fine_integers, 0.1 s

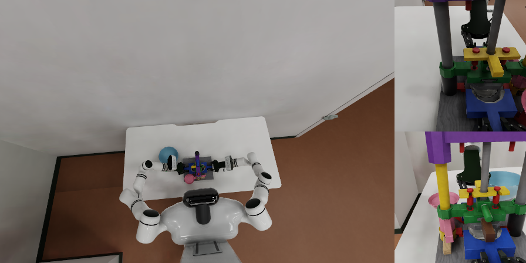R 289 -88 73, 2 86 -50, 100 -2 0, 18. L 293 88 74, -1 -71 -70, -100 2 0, 18. Camera 74 11 1396, 36 -2 -93, -10 -100 -1
28938,-8816,7319,-16031,-15733,-9234,1795,29285,8837,7417,17384,-17656,7250,1789

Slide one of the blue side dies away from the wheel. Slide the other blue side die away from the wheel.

28932,-8824,7324,-16023,-15736,-9220,3026,29175,9043,7233,17409,-17667,7225,3062
